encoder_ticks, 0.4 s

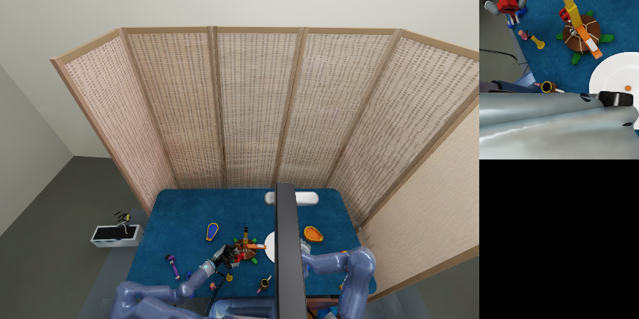R joints 93 -50 28 -123 80 81 -47, 341 -150 248, -7 62 -78, 84 -39 -38, 31, tips -34 84 130, -32 136 132, -28 83 92, -42 84 79, -72 97 93. L joints -24 -71 -24 -129 38 37 -3, 306 105 221, -13 -99 -4, 93 -11 -36, 40, tips 18 75 126, 15 138 128, 15 85 84, 29 85 71, 58 99 87. Camera -56 73 1302, 70 4 -72, 5 -100 0
3108,1477,2365,651,2958,2970,1517,31,-34,84,130,-32,136,132,-28,83,92,-42,84,79,-72,97,93,1774,1235,1775,582,2480,2474,2014,40,18,75,126,15,138,128,15,85,84,29,85,71,58,99,87

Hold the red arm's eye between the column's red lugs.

3109,1477,2366,651,2958,2970,1517,37,-33,84,130,-32,135,132,-28,83,92,-42,84,79,-72,97,93,1772,1132,1751,594,2468,2472,1967,0,18,75,126,15,138,128,15,85,84,29,85,71,58,99,87
